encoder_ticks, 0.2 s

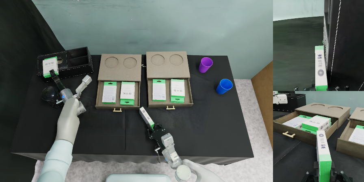R joints 11 45 -70 -100 31 -19 -30, 390 -41 44, 84 51 -17, 52 -85 0, 20. L joints -32 16 19 -44 50 34 25, 631 488 107, 79 62 2, 3 0 -100, 17. Camera 150 4 916, 44 4 -90, 5 -100 -2
2176,2564,1252,908,2399,1833,1702,20,1687,2232,2261,1550,2616,2437,2337,17

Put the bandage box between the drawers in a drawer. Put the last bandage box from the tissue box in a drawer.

2183,2585,1261,864,2412,1860,1698,14,1704,2250,2267,1484,2624,2466,2295,7
